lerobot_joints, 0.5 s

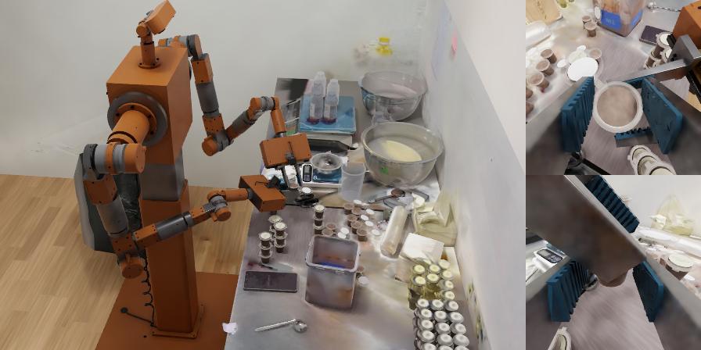R joints 94 -98 -119 -96 9 28 -14, 421 63 140, 80 56 -24, 58 -82 0, 38. L joints -101 -94 127 -126 -23 93 16, 431 66 166, 31 -66 -68, -90 -43 1, 36. Camera 505 -1558 1309, -9 82 -56, 99 11 0
{"right_j1.pos": 94.0, "right_j2.pos": -97.7, "right_j3.pos": -118.7, "right_j4.pos": -96.0, "right_j5.pos": 9.3, "right_j6.pos": 27.8, "right_j7.pos": -14.4, "right_grip.pos": 43, "left_j1.pos": -100.5, "left_j2.pos": -93.8, "left_j3.pos": 127.0, "left_j4.pos": -126.5, "left_j5.pos": -22.7, "left_j6.pos": 92.6, "left_j7.pos": 16.0, "left_grip.pos": 41}

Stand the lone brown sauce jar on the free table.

{"right_j1.pos": 94.0, "right_j2.pos": -97.7, "right_j3.pos": -118.6, "right_j4.pos": -96.0, "right_j5.pos": 9.1, "right_j6.pos": 27.8, "right_j7.pos": -14.3, "right_grip.pos": 27, "left_j1.pos": -100.5, "left_j2.pos": -93.8, "left_j3.pos": 127.0, "left_j4.pos": -126.5, "left_j5.pos": -22.7, "left_j6.pos": 92.7, "left_j7.pos": 16.0, "left_grip.pos": 34}
